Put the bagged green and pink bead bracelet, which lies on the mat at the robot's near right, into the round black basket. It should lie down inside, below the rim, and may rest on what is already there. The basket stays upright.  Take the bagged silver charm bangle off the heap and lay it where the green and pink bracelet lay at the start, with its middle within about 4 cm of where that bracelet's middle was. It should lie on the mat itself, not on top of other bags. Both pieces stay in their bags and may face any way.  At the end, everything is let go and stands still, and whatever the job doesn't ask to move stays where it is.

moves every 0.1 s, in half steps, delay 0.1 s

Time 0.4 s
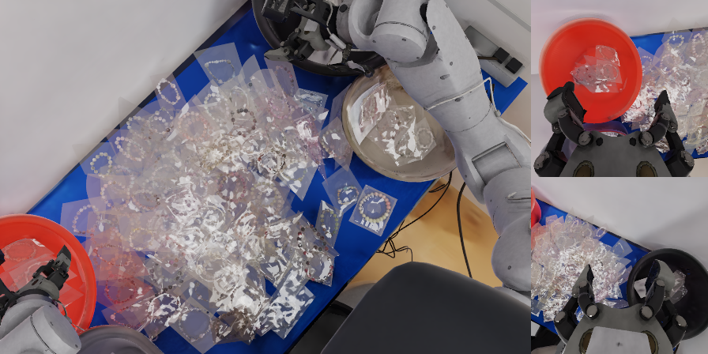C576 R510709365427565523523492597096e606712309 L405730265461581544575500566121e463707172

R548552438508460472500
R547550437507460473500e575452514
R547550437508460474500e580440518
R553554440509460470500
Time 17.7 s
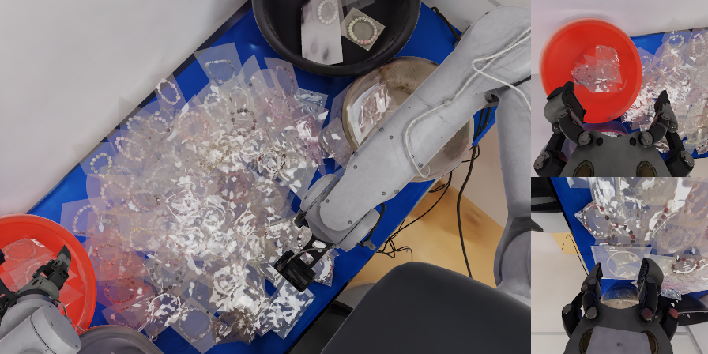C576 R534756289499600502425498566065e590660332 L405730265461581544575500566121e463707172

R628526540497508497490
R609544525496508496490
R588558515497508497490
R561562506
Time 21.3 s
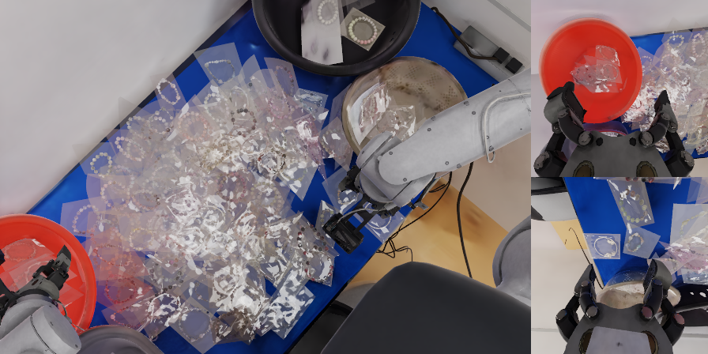C576 R554757303500600500428500569089e621661328 L405730265461581544575500566121e463707172

done
